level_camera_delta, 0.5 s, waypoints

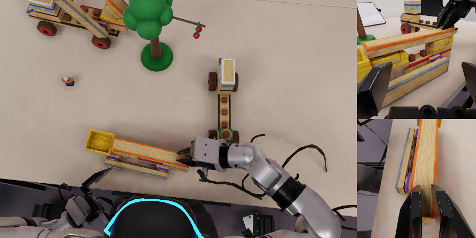R 6 828 137, -86 51 8, 9 -1 100, 10. L -138 837 74, 78 1 63, 63 1 -78, 79. Camera 917, 0 96 27, 100 0 0

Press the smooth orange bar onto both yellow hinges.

R502510497496502497499 L500500500500500500501
